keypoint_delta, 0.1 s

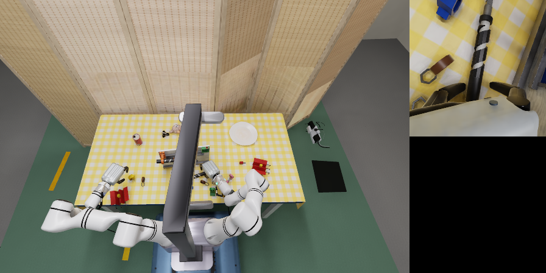R 2 1334 560, -37 93 6, -48 -25 84, 36, tips -7 71 134, -6 129 141, -14 89 85, -32 88 81, -51 93 79. L -441 1172 473, 31 93 20, 34 -31 89, 33, tips 13 68 134, 16 123 141, 20 86 84, 37 87 77, 56 94 73. Camera 1365, 1 85 53, 100 -1 0

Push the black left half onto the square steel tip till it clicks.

R500505500503502495498500504t500500500i500500500m500500500 L500500500501499504498502496t500501500i500499500m500500500
